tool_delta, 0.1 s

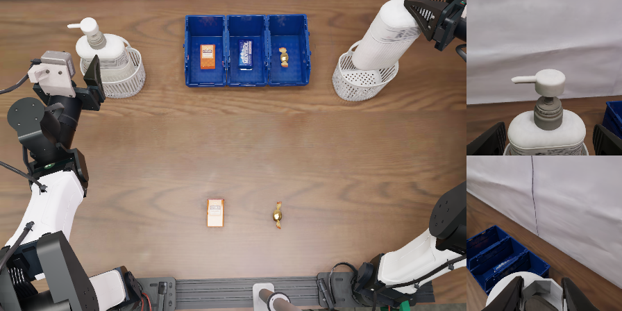R 323 579 464, -68 26 68, 71 4 70, 28. L -285 669 394, 11 9 99, 99 -2 -11, 60. Camera 908, 1 96 29, 100 -1 0

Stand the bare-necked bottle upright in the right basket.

R501501499500501499472 L500500500500500500501
